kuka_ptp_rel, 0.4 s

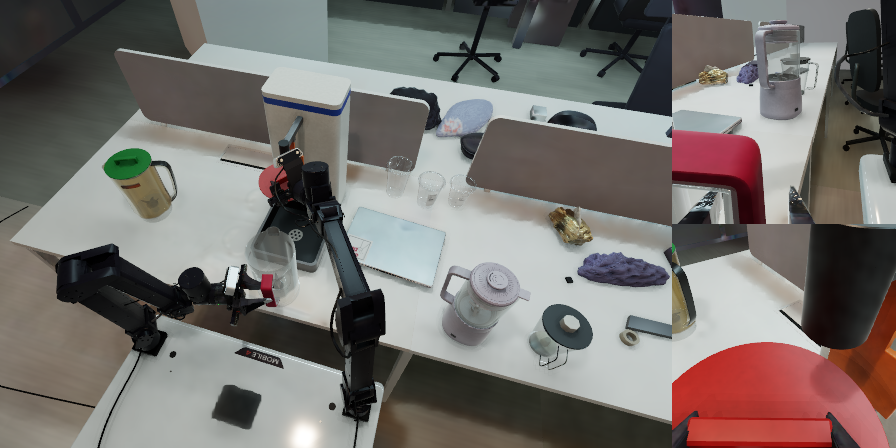R joints 31 100 98 -17 -20 -9, 426 27 333, 56 76 -33, 81 -59 -1, 66. L joints -53 81 11 75 23 2, 162 -11 174, 26 -96 6, -97 -26 -3, 35. Camera -210 -290 1056, 58 15 -80, 27 -96 1

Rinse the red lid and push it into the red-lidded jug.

R: PTP_REL {A1 -0.92, A2 4.33, A3 5.70, A4 -1.46, A5 -0.91, A6 -0.27}
R: GRIP(24.7)
L: GRIP(36.1)
